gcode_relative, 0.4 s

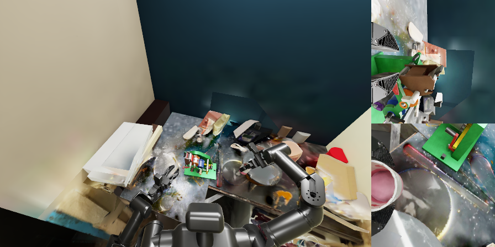R 448 -364 170, 15 31 -94, 41 -88 -22, 61. L 455 148 184, 82 -56 -14, -55 -83 6, 34. Camera -75 76 1192, 70 -1 -71, -2 -100 0

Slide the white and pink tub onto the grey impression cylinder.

T1 G91 G1 X-85.4 Y205.8 Z29.4 A37.4 B10.5 C16.8 S20.3
